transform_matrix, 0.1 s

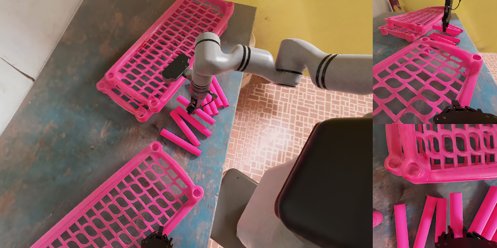R 357 -174 51, 4 2 -100, -5 -100 -3, 22. L 214 221 54, 29 -66 -70, -92 -40 0, 0. Camera 207 91 743, 19 -27 -94, -82 -57 0
right matrix: 0.998 -0.049 0.043 0.357 -0.050 -0.998 0.025 -0.174 0.042 -0.027 -0.999 0.051; gripper: 0.022
left matrix: 0.279 -0.917 0.286 0.214 -0.640 -0.400 -0.656 0.221 0.716 0.000 -0.698 0.054; gripper: 0.000

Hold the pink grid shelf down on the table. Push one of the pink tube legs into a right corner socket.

right matrix: 0.989 0.010 0.148 0.359 -0.002 -0.997 0.077 -0.158 0.148 -0.076 -0.986 0.071; gripper: 0.000
left matrix: 0.286 -0.916 0.283 0.214 -0.647 -0.402 -0.648 0.223 0.707 0.003 -0.707 0.051
